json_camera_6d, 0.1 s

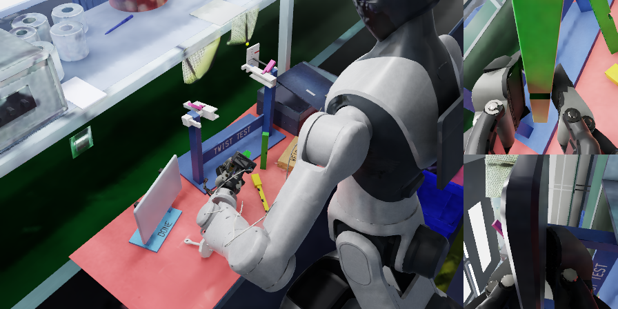R 340 -205 1554, -69 -61 39, -10 61 79, 9. L 10 29 1368, 19 -63 75, 82 53 23, 18. Camera 1140, 0 -72 -69
{"right": {"position": [0.340, -0.205, 1.554], "rotation": [0.718, -0.503, 0.480, -0.101, 0.607, 0.788], "gripper": 0.009}, "left": {"position": [0.010, 0.029, 1.368], "rotation": [0.541, -0.571, -0.618, 0.818, 0.527, 0.229], "gripper": 0.018}}

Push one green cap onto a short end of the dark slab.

{"right": {"position": [0.349, -0.213, 1.540], "rotation": [0.714, -0.511, 0.479, -0.128, 0.577, 0.806], "gripper": 0.000}, "left": {"position": [0.010, 0.028, 1.362], "rotation": [0.576, -0.537, -0.617, 0.791, 0.557, 0.253], "gripper": 0.004}}
